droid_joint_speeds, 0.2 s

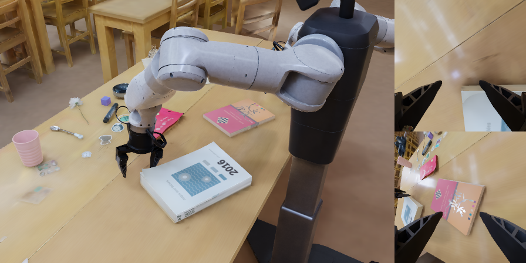R joints -155 -44 138 -126 98 56 -3, 241 -313 96, 43 46 -78, -11 -83 -55, 80. L joints -18 -56 56 -86 -117 48 12, 451 267 37, 7 13 -99, -54 -83 -15, 82. Camera -125 1014 829, 37 -74 -57, -89 -45 0

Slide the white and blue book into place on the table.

[-0.02, 0.12, 0.00, 0.02, 0.64, -0.03, -0.54, 0.02, -0.13, -0.09, 0.26, -0.02, -0.05, -0.16, -0.16, 0.00]
